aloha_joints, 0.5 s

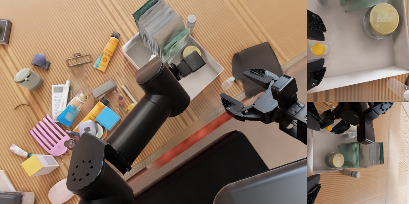R joints 57 -10 -3 -145 -7 26 3, 274 -220 212, 82 14 -56, 16 -99 -1, 82. L joints -51 1 -86 -69 12 58 -36, 374 -101 46, 0 -24 -97, -100 -2 0, 36. Camera 218 81 1003, 16 -11 -98, -55 -83 0
[-0.884, 0.020, -1.496, -1.200, 0.210, 1.018, -0.621, 0.43, 1.001, -0.173, -0.053, -2.532, -0.124, 0.462, 0.052, 1.00]

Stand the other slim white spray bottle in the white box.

[-0.941, 0.132, -1.447, -1.508, 0.252, 1.232, -0.637, 0.45, 1.001, -0.173, -0.053, -2.532, -0.124, 0.462, 0.052, 1.00]
